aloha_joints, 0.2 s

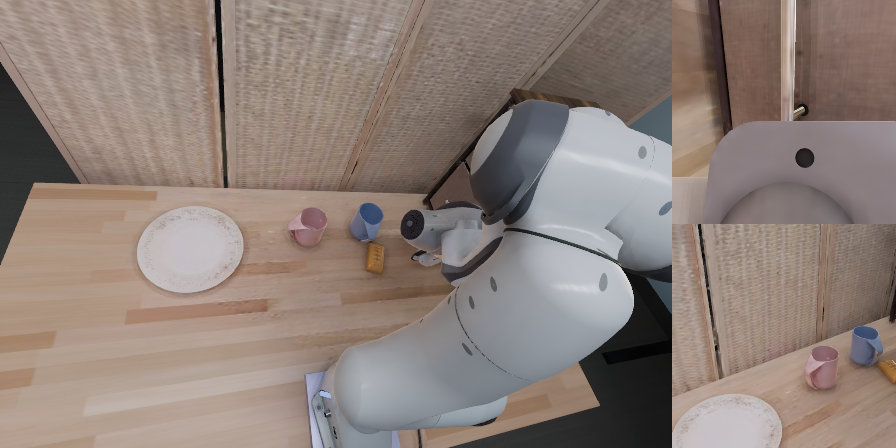R joints -7 12 -31 -148 -115 137 114, 303 -371 144, 0 -86 -51, 0 -51 86, 33. Camera -1 251 804, 49 -30 -82, -16 -95 26
[-0.127, 0.205, -0.548, -2.588, -2.002, 2.385, 1.996, 0.41]

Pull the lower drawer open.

[-0.127, 0.205, -0.549, -2.588, -2.005, 2.385, 1.998, 0.05]
